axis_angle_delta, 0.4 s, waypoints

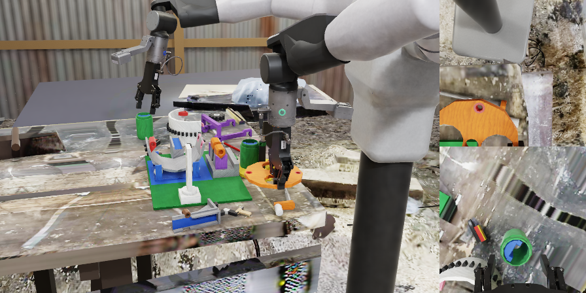R 622 -326 103, 20 13 -97, 62 -79 2, 65. L 299 179 73, 0 -2 -100, -18 98 -2, 8. Camera 489 1137 531, -6 -93 -36, -100 6 0

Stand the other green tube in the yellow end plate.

right position: 0.5 0.5 -2.9; rotation: 0.75 0.66 -0.10 0.3; gripper: 6.6
left position: 0.0 0.0 0.0; rotation: 0.93 0.16 -0.34 0.1; gripper: 0.0
